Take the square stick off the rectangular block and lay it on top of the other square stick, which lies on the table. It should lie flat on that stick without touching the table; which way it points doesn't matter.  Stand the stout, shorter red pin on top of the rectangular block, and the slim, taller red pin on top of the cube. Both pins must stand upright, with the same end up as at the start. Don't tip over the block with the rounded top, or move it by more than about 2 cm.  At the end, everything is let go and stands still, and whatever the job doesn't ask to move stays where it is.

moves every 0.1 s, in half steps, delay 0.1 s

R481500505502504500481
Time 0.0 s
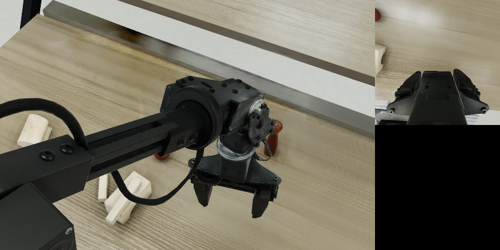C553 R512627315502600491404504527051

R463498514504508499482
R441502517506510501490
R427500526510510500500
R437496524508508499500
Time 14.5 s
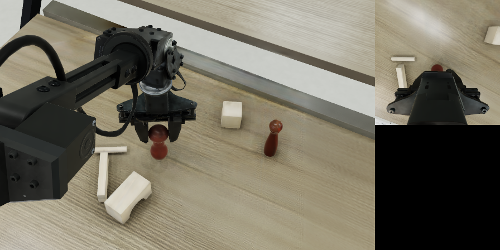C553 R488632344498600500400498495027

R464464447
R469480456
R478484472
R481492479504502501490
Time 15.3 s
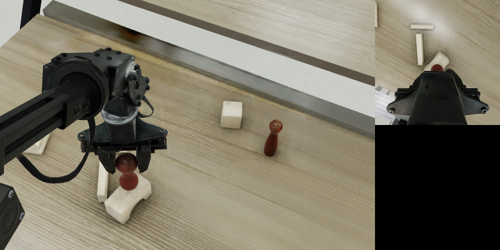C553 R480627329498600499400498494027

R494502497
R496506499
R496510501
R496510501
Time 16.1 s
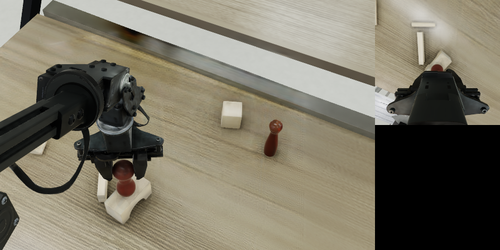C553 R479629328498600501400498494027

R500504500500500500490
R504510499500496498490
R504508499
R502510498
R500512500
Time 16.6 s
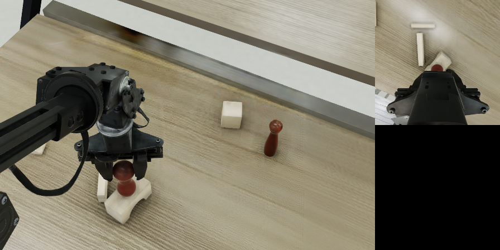C553 R479629328499600502400499494027

R500508498
R500502498
hold
hold
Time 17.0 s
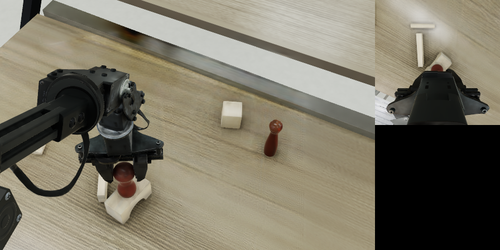C553 R479630328499600502400499494027

hold
hold
R500500500498498500525
R500500500498498500525
R500500502500500500520
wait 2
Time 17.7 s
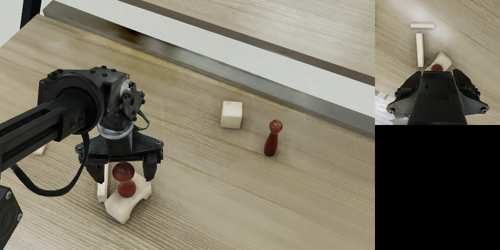C553 R479630328499600502400499494050

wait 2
R500478500
R500454498
R500424500
R503400507
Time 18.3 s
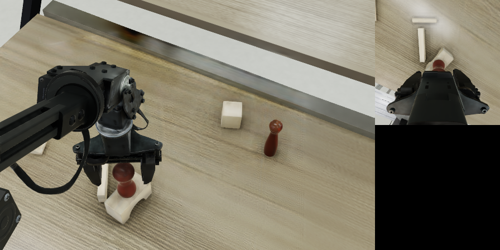C553 R479627326497600497400497494050

R531426519507500497500
R558462528507500497500
R567484525
R573500522
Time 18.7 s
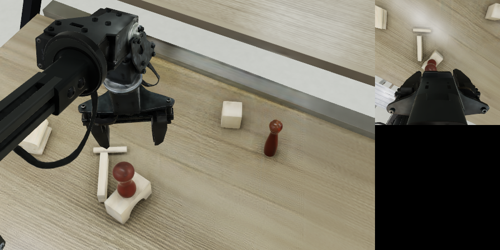C553 R484614331499600502400499491050

R573506524
R573510524
R573512522
R575514523
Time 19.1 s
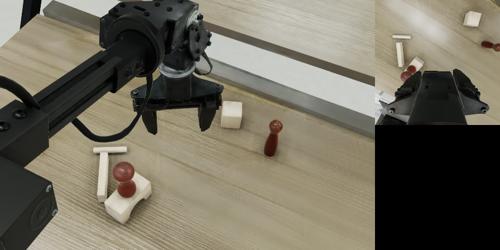C553 R498615336500600502400500491050

R573516522498504502500
R573518522
R573520522
R571522522
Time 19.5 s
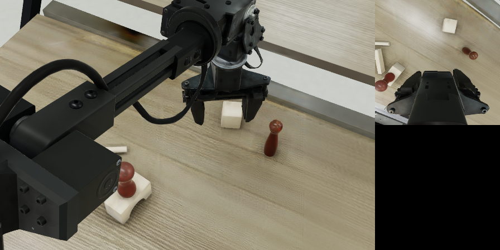C553 R512618342500600502400500492050

R563524521
R554522515
R543518511
R527512507
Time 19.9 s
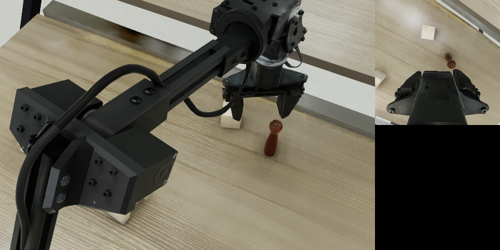C553 R523622346500600501400500493050

R521512506
R519512505500502500500
R520512503
R518510501
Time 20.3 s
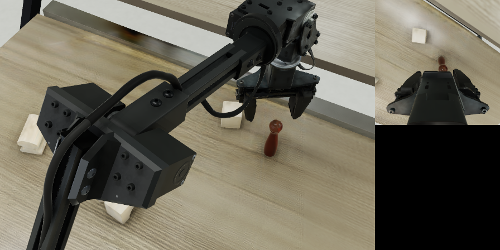C553 R527624347500600501400500493050

R512504502
R508508501
R506510501
R504514501
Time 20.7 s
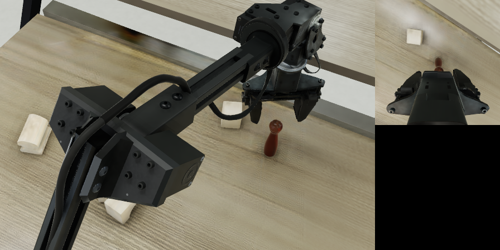C553 R529626348500600501400500494050

R504510499
R504504499
R504500499
hold
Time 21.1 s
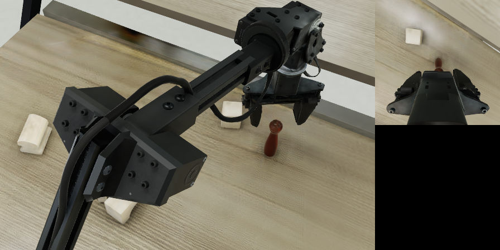C553 R529628348499600500400499494050

hold
R504498501
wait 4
R498510502
R495518505
R495514503
R491516503
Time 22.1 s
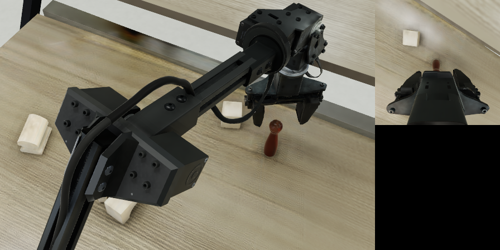C553 R530628348501600502400501494050

R493518503
R492516501
R494518501
R494518499
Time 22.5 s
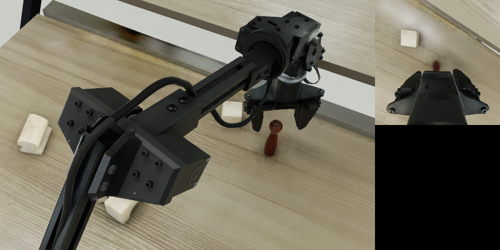C553 R530631348501600502400501494050

R496516499
R496512499
R496506499
R496502499
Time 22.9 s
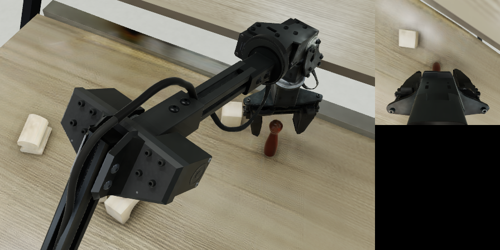C553 R530633348500600502400500494050

R496502501
R496502501
R496502499
hold
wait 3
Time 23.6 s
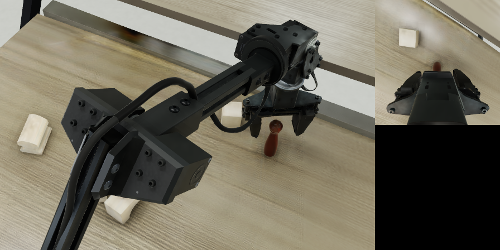C553 R529634348500600501400500494050

R500500500500502500460
R500500500500502500460
R500500502500500500464
R500498500500500500483
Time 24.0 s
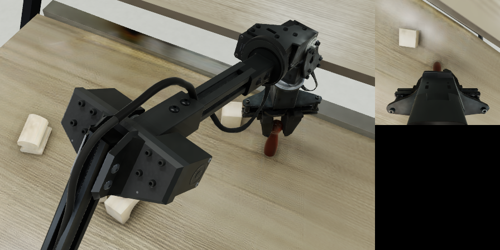C553 R529634348500600501400500494018

R500498500500500500483
R500500500500500500483
R498480502
R495458505
R478442525
R462432548
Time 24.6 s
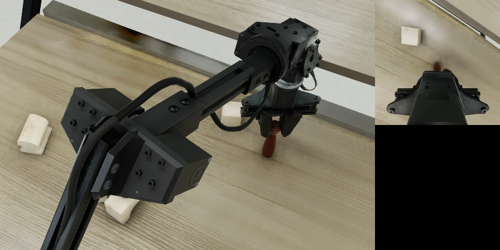C553 R528632348498600499400498495018

R452444557
R455464551503496496490
R464478537
R476484524
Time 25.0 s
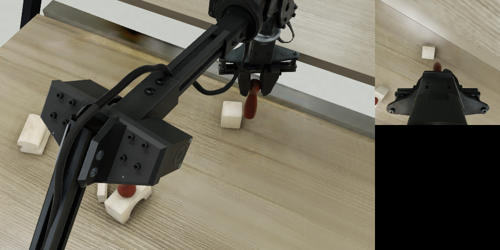C553 R521622357500600501400500494018

R483498519
R485504518
R485506516
R486504514
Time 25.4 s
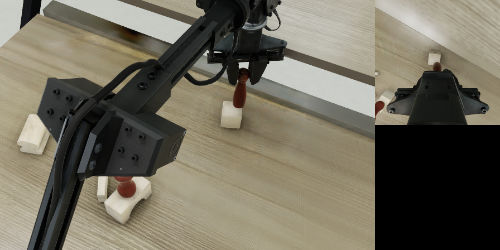C553 R517622361500600502400500494018

R490500509
R495504505
R498510502
R500514502
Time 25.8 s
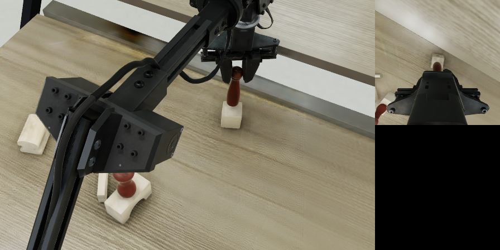C553 R516623362499600501400499494018

R498512502
R500506502
hold
hold
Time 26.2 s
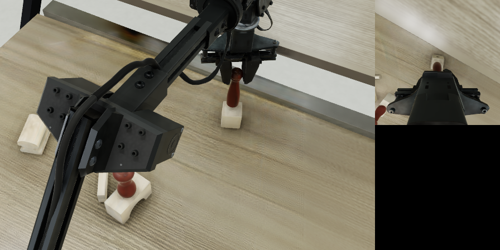C553 R516624363499600501400500494018

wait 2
R500506498
R498510498
R498512498
R502508498
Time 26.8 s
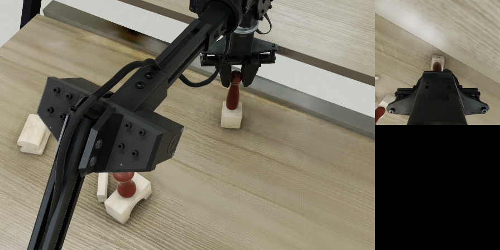C553 R516625363499600501400499494018

R500508500
R500510500
R500506500
R500502498
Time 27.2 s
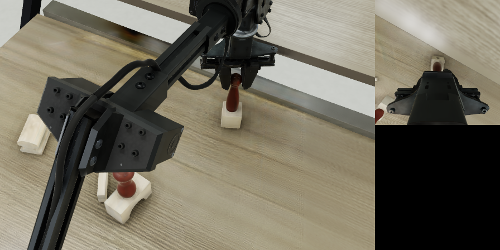C553 R516627363500600502400500494018

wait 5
R500502500500500500534
R498500502500500500534
R500498500500500500527
R500500500500500500507
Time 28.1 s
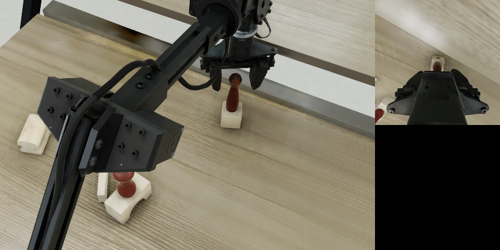C553 R516627363500600502400500494047

hold
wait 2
R500476500
R500456500
R500428500
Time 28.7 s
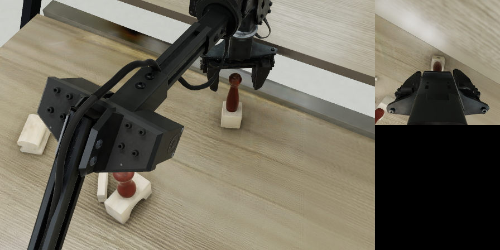C553 R516626362499600501400499494050

R502404502
R501434504
R504472503
R500492500
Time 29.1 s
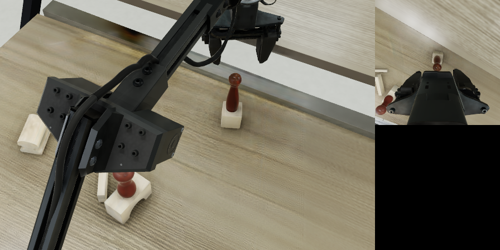C553 R516614363499600501400499494050

R500492500
R500494500
R500494500
R500496500
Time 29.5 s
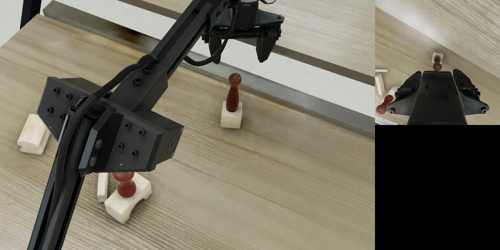C553 R516613363499600501400499494050

hold
hold
hold
hold
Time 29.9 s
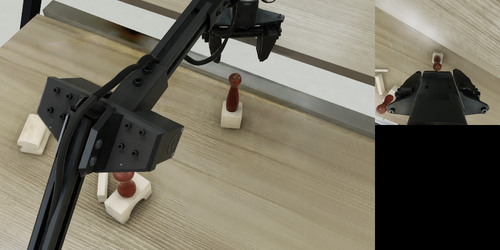C553 R516613363499600501400499494050

hold
hold
hold
hold
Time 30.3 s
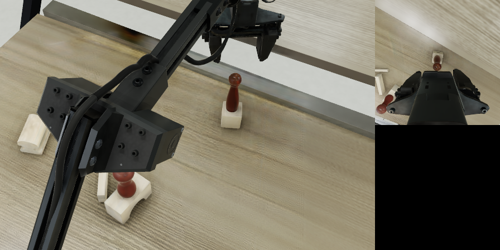C553 R516613363499600501400499494050

hold
hold
hold
hold
